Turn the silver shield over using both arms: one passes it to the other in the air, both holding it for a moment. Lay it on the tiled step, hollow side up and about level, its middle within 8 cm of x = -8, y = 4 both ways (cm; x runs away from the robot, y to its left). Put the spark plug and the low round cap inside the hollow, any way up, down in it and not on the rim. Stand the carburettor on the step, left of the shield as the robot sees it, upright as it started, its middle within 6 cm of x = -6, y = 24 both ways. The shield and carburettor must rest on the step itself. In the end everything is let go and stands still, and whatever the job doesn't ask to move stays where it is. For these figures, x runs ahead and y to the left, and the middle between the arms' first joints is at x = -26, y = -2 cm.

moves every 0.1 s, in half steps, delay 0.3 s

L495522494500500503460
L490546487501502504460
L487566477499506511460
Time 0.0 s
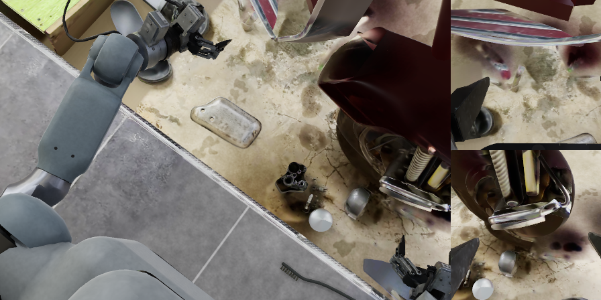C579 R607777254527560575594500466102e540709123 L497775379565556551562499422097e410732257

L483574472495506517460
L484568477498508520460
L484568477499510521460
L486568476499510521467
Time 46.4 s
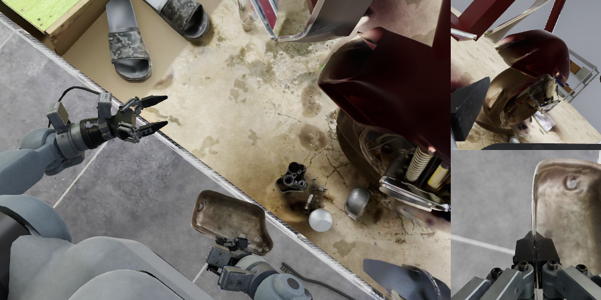C579 R494817255461582542533469589002e573717159 L472768326595484527510434426101e375710253

R504522499 L489502506
R506516501e488506494 L489504506
R505512503e489504493 L491504507
R508512507 L489502509
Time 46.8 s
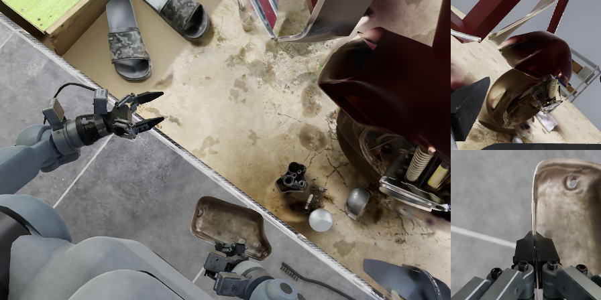C579 R493822253462582542532469589002e571718158 L470767328595484527511434425101e374709254

R507512509 L487500513
R509514508 L482500516
R507510509 L486502514
R507506509502502499529 L490502510
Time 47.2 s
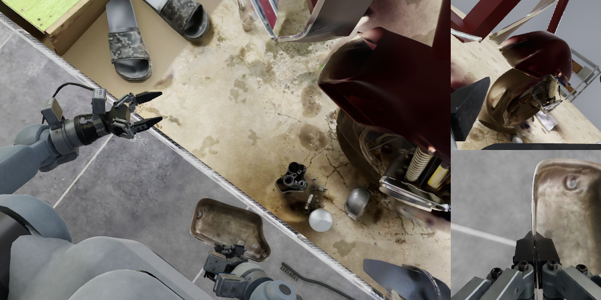C579 R493825253462582542532469590002e570719158 L468767328595485527510434426101e374708255

R507502509502502499529 L495502507
R506500508502500499522 L495500507
R508502507502500499506 L495500507
R507502505 L495500507
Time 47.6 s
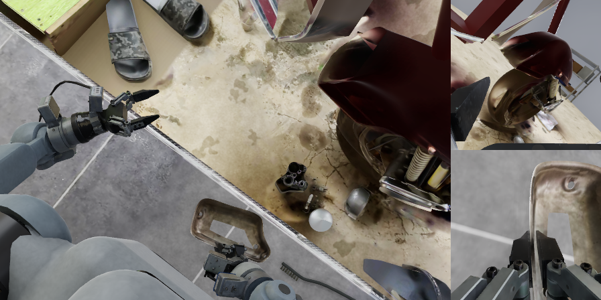C579 R493826253462582542532469589024e569719158 L468767329595485527511434426101e374708255

R509502505 L497502502
R507500505
R507500505
R505500503
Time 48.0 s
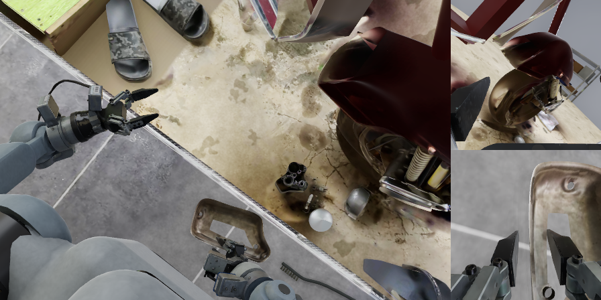C579 R493826253462582543532469589029e569719158 L467768329595485527511434425101e374708255

R502500503
hold
hold
hold
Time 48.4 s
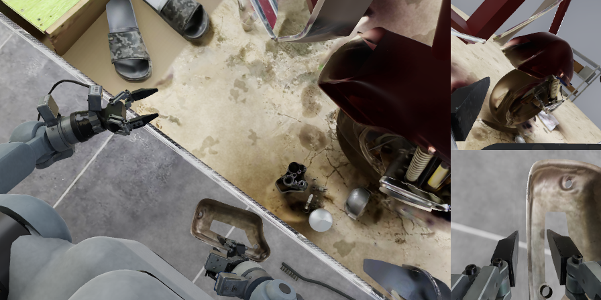C579 R494826254463582543532468589029e570719158 L467768330595485527511434425101e374708255

hold
R513478490
R524456479
R540450486494502499500
R547452501488504501500
R559454517481508505540
R565460518474510505540
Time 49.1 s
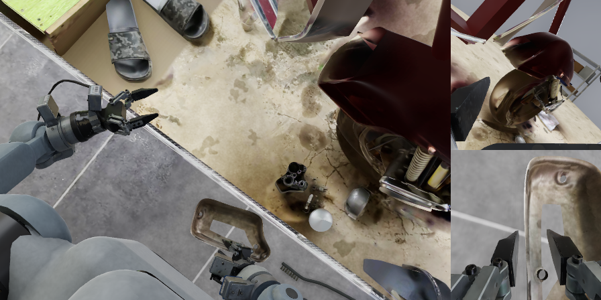C579 R498820250463583541533471590029e574715156 L467768330595485527511434425101e374708255

R566464522471510505540
R566466522468512508529
R570470524469514509517
R573476524469516509508
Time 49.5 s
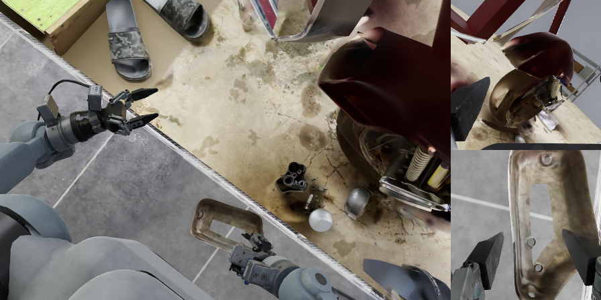C579 R510813252461588526539490591070e580712159 L467768330595485527511434425101e374708255

R574482523472518509500e510502535
R573486524473518508500e507502535
R573492522475520510500
R574494523477520510500
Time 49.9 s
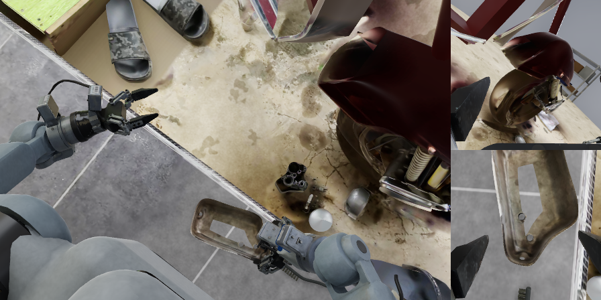C579 R523807256455589510548514586087e584710167 L467768330595485527511434425101e374708255

R577504521479522506500
R574508520481524505500
R570516518484526502500
R570522518486528501500
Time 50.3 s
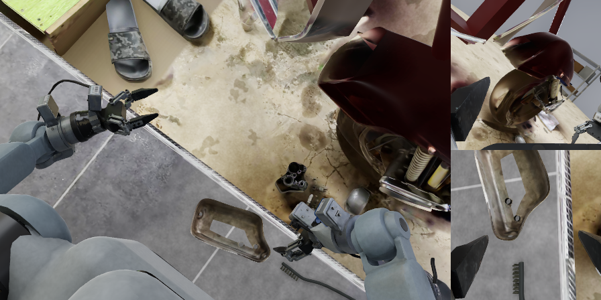C579 R538806260449586501559534573087e585710174 L467768330595485527511434425101e374708255

R564532516487528500500
R561540516490530497500
R554548514491532495500
R545554508491532492500
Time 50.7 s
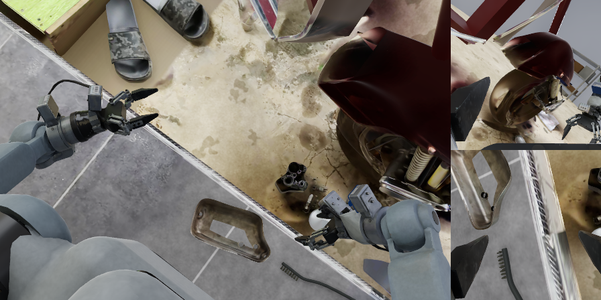C579 R550810263449586503570540559087e585711177 L467768330595485527511434425101e374708255

R535560506491530489500
R529564505492530486500
R522566503492532483500
R534570491487528474500e553446545
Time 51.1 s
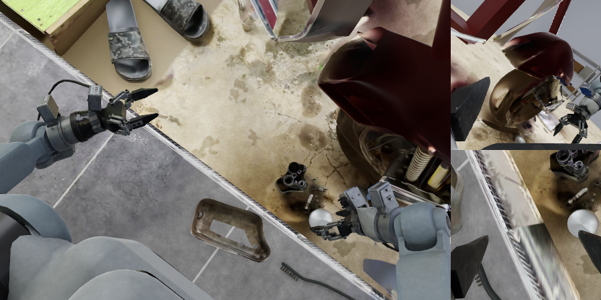C579 R561820267456589509584537540087e585712180 L467768330595485527511434425101e374708255

R531572488488526471500e529470546
R520570490489524473500
R511566494489524476500
R503564495489526476500e477524541
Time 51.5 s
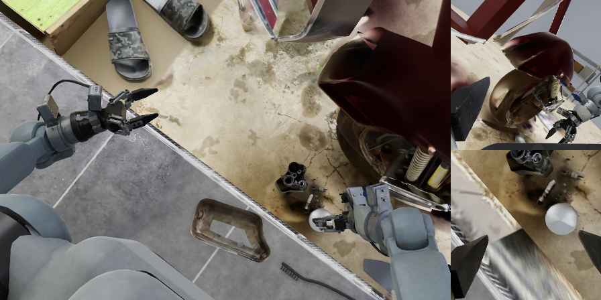C579 R566833270472595514595526515087e589708186 L467768330595485527511434425101e374708255

R502564493489520476500
R500554497491514482500
R498546494491512489500
R500530490495508494500e491502527
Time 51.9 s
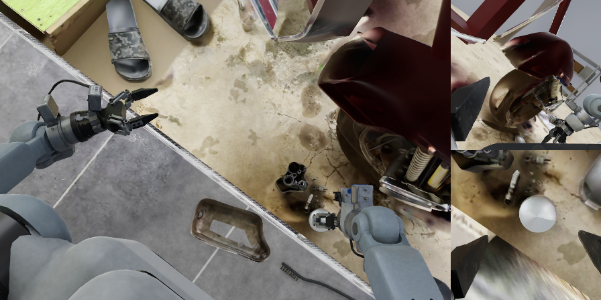C579 R569845271493599511600508497087e586710193 L467768330595485527511434425101e374708255

R499524493498504497500e501492530
R508522494496500495500
R503520498
R500518497498502497500
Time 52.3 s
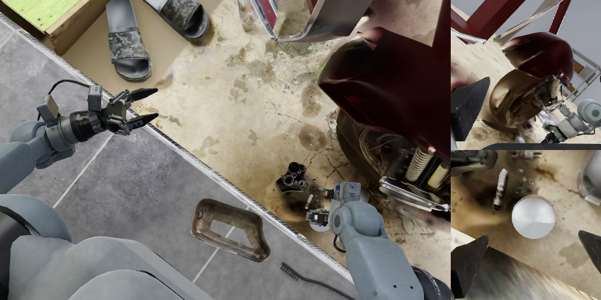C579 R569852270498600508599502490087e581714199 L467768330595485527511434425101e374708255

R499518496e497496525
R495520494e499492528
R505516496499498496500
R506514498
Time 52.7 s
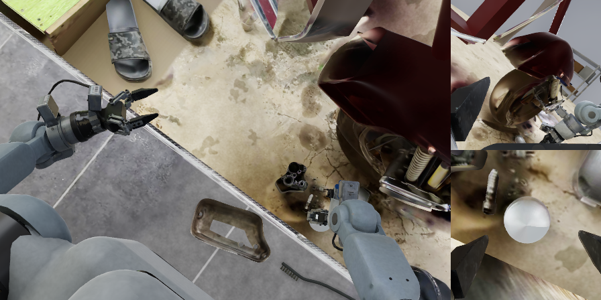C579 R569856270500600507599501488087e580714203 L467768330595485527511434425101e374708255

R498508497
R495506491e502496509
R495504491e501496507
hold
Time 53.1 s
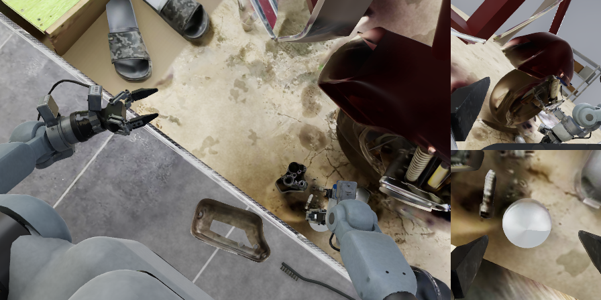C579 R570858271502600507599499488087e579714206 L467768330595485527511434425101e374708255

hold
hold
R497502500
R497502500
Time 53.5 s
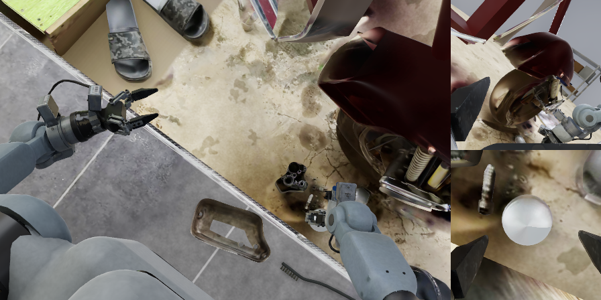C579 R570858270502600507599499488087e579713207 L467768330595485527511434425101e374708255

hold
hold
hold
R499520498
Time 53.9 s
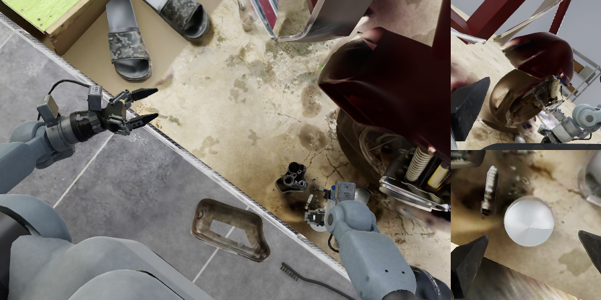C579 R569858270501600507599499488087e579714208 L467768330595485527511434425101e374708255

R494536499
R492540496
R498530494
R502524496
R502522499e482504522
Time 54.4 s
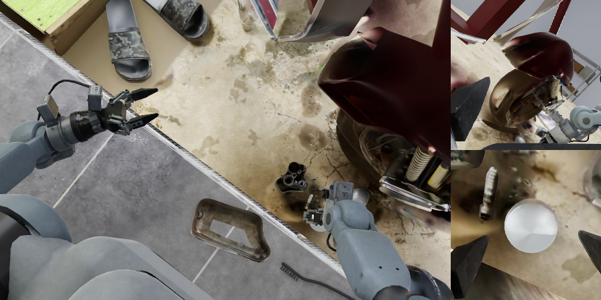C579 R568863271501600507599500489087e575716210 L467768330595485527511434425101e374708255

R500520497e483504524
R507516499
R508514504
R502514503
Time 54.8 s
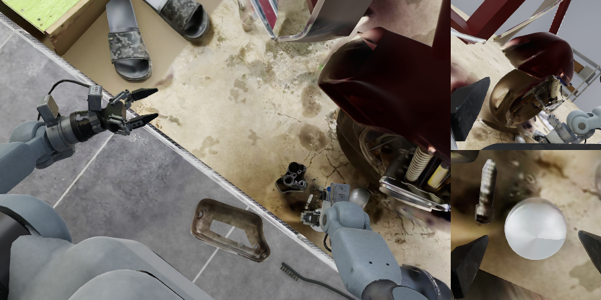C579 R567868270501600506599500488087e571718213 L467768330595485527511434425101e374708255

R498516497
R499512496
R499506496
hold
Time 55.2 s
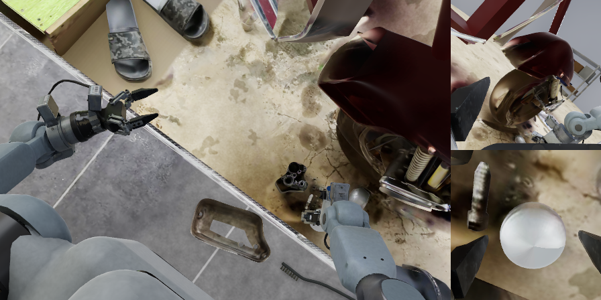C579 R568870271501600507599499488087e568718216 L467768330595485527511434425101e374708255

hold
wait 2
R499502498500500500460
R500502500500500500460
R500500500500500500460
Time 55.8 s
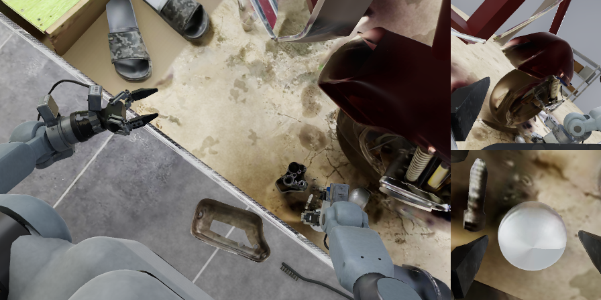C579 R568871271502600506599499488083e567719216 L467768330595485527511434425101e374708255

R498500501500500500460
R498500501500500500460
R500500500500500500460
R502472503
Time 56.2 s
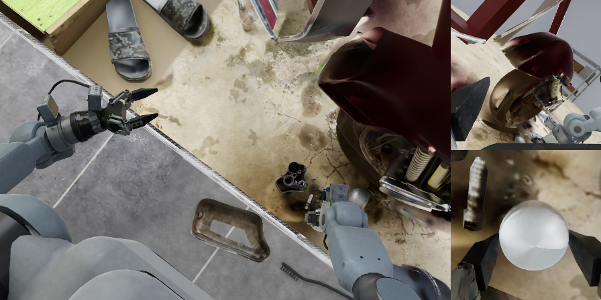C579 R568871271502600506599499488064e567719216 L467768330595485527511434425101e374708255

R506446508
R503412520
R494392528
R474382528
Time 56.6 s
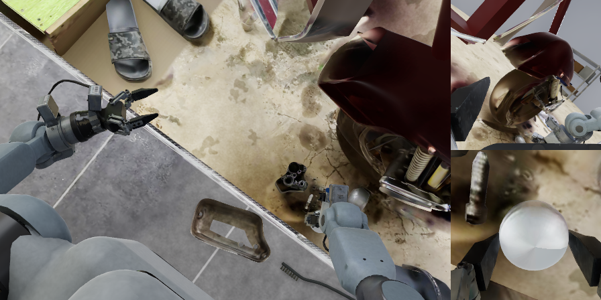C579 R570864269503600505599498488064e574715212 L467768330595485527511434425101e374708255

R463382524502500503490
R444388519e552448485
R437392514502500503490e542450495
R438412508
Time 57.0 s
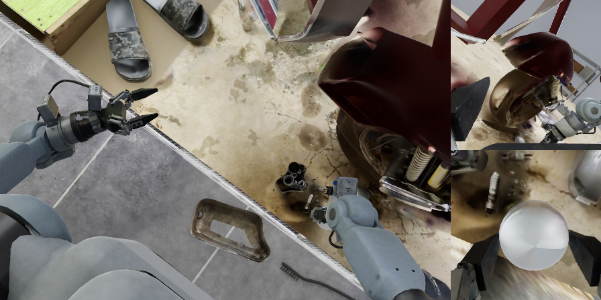C579 R568846272503600505599498487064e586707207 L467768330595485527511434425101e374708255

R441430503
R439444500501500502490
R441448503e513472523
R439454500e512468534
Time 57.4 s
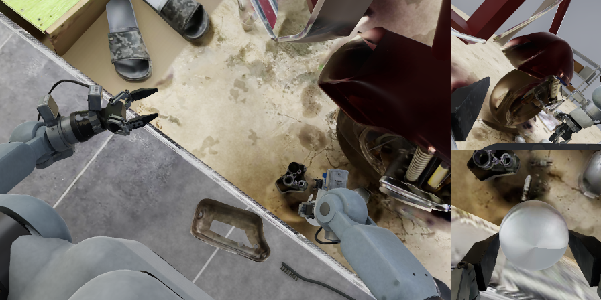C579 R556829272502600505599499487064e592700205 L467768330595485527511434425101e374708255

R443456499
R435464495500500500490
R431468496
R425472495e492496532
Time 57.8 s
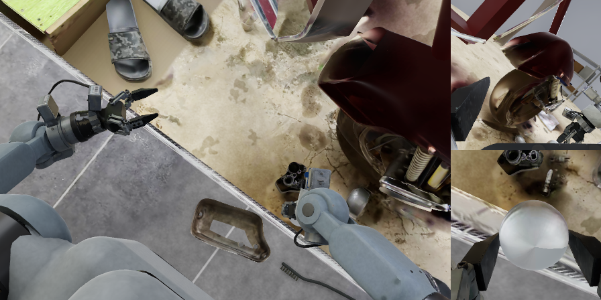C579 R545820271502600505599499486064e593697208 L467768330595485527511434425101e374708255

R425474492e490496536
R431478493
R431482490503500500490
R423488487
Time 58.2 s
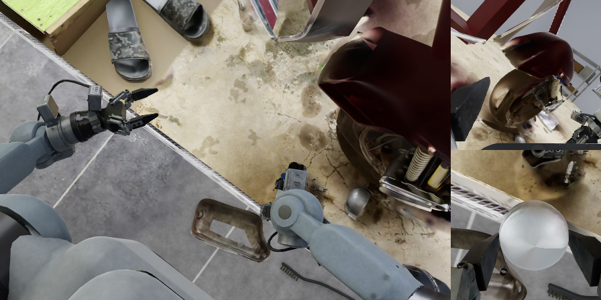C579 R531814270502600505599499485064e591698212 L467768330595485527511434425101e374708255

R421492483
R423498487498500501490
R425504485
R428512486
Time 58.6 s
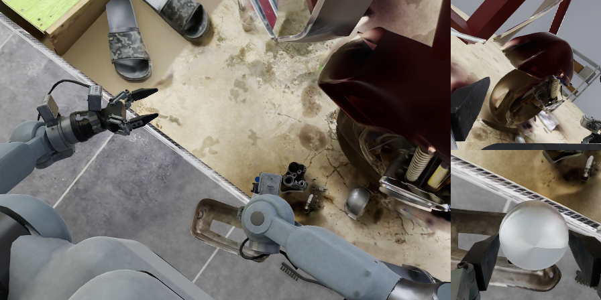C579 R518812268503600507599498484064e586702217 L467768330595485527511434425101e374708255

R432520485498502501490
R440530486
R450534488
R468528492e468530492
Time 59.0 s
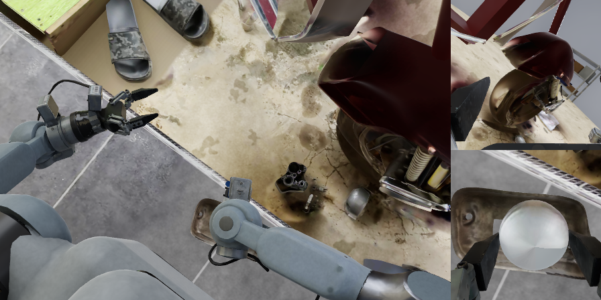C579 R503813266502600506599499483064e578708220 L467768330595485527511434425101e374708255

R481528495e476528486
R488530497
R490528497
R494522499
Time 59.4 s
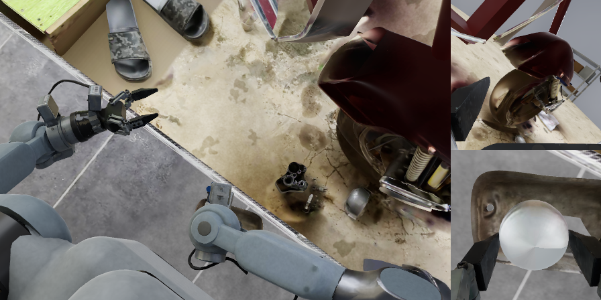C579 R496819264502600506599499483064e571714221 L467768330595485527511434425101e374708255

R496518498
R496512498e490514485
R497512500e490516480
R499514498
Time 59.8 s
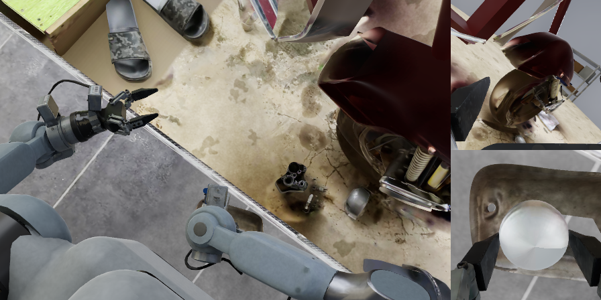C579 R494824264502600506599499483064e568717220 L467768330595485527511434425101e374708255

R504516499
R503514500
R500510500500500500515
R500504500500500500515e495510484
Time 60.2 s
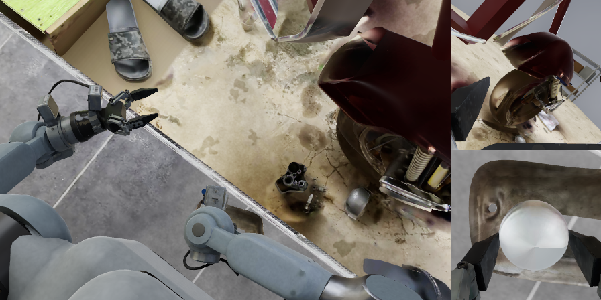C579 R494826264502600506599499483064e567719218 L467768330595485527511434425101e374708255

R499502498500500500514e496510485
R500502497500502500505
hold
hold
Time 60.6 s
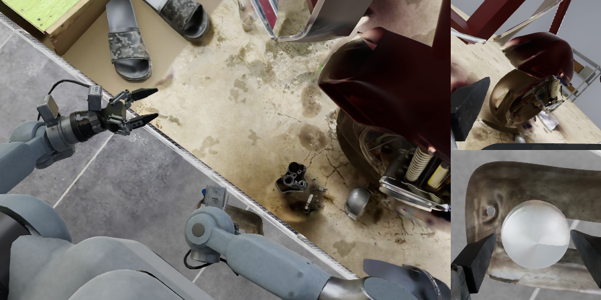C579 R493827264502600506599499483078e566720217 L467768330595485527511434425101e374708255

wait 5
R502474499
R505448496
R525446506
R548458513
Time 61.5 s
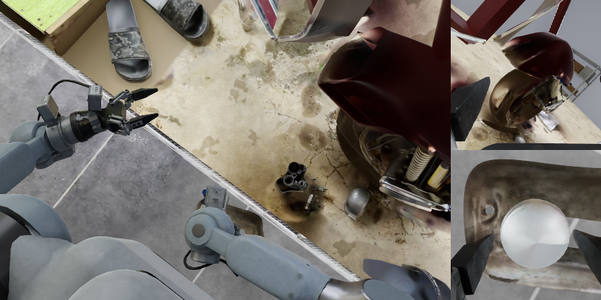C579 R494826263503600506598498482078e567719215 L467768330595485527511434425101e374708255

R567472514503502500500e549476475
R564478516506502501500e545476473
R564484513504504499460
R565486515504504499460
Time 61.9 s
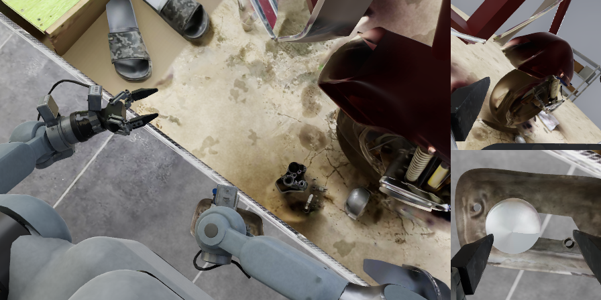C579 R503818264502600506598499482078e574715213 L467768330595485527511434425101e374708255

R566490517504504499468
R569494517504502499487
R568498518504502499500
R570502518504504499500
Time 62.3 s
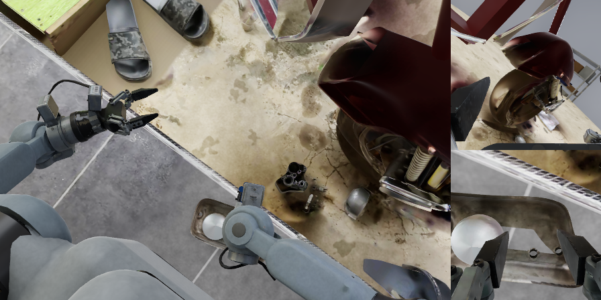C579 R516816265503600508598499479040e582711207 L467768330595485527511434425101e374708255

R569510520504504499500
R573514519503504498500
R569520517503504498500
R569524520503504498500
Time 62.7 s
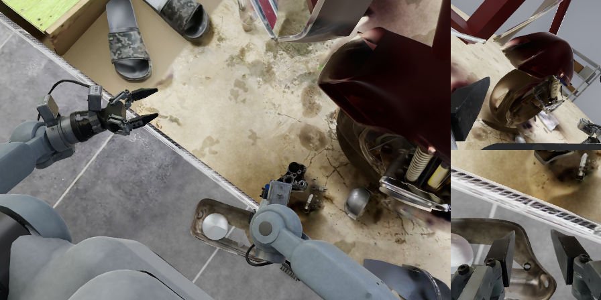C579 R529817268503599511597500477037e588706203 L467768330595485527511434425101e374708255

R563532519503504498500
R563536522503504498500
R558544518503506498500e503492513
R556548517503506498500e500496516
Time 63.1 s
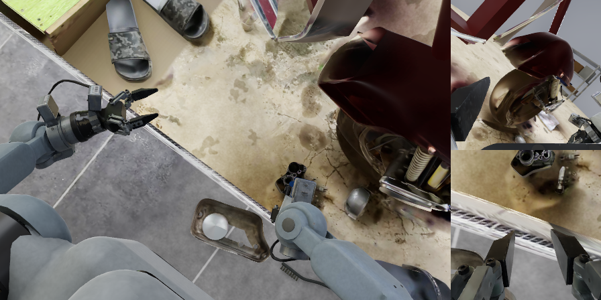C579 R541822272504599513597499475037e590703202 L467768330595485527511434425101e374708255

R546554517
R540556519503502498500
R532562515503504498500
R526566510503504498500
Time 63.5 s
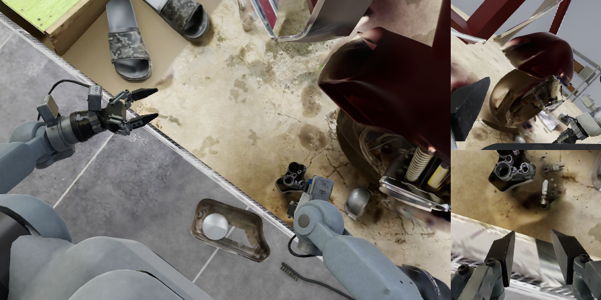C579 R552832276505599516596500471037e590704203 L467768330595485527511434425101e374708255

R515540506
R511536504500502500500
R506538511
R509542508502502499500
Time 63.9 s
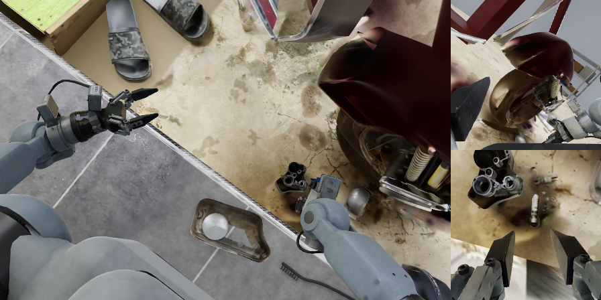C579 R557842278507598518595499469037e586707206 L467768330595485527511434425101e374708255

R507528502
R501522502
R499520506
R499520506
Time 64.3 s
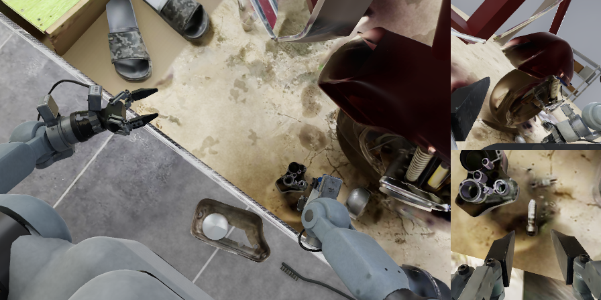C579 R559849280507598519595499468037e582710208 L467768330595485527511434425101e374708255

R501518504
R500516503
R498516504
R498516504
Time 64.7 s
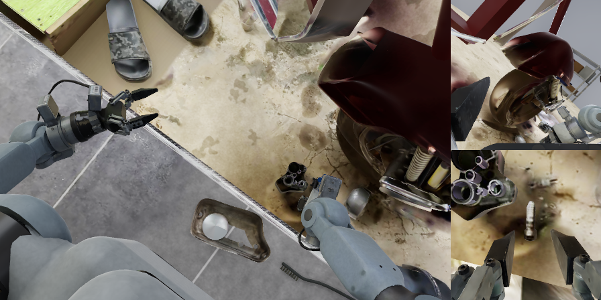C579 R559853280507598519595499468037e580712210 L467768330595485527511434425101e374708255

R498512504
R497506502
Re495506494
R496500501e495506494
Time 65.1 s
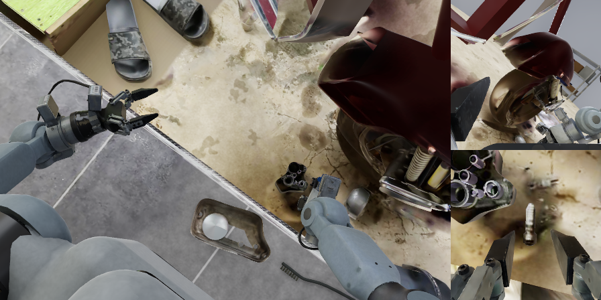C579 R560855281507598518595499468037e578713211 L467768330595485527511434425101e374708255

R496500501
hold
hold
hold
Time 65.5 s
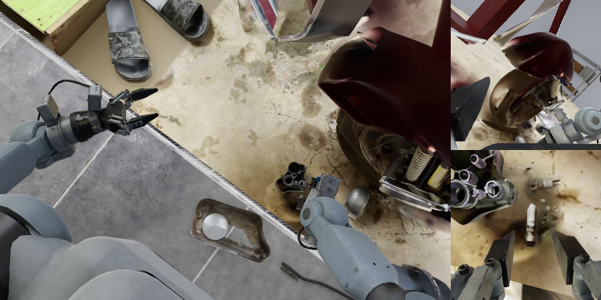C579 R559856281507598519595499468037e577714211 L467768330595485527511434425101e374708255

hold
hold
hold
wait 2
R500520500494508502500
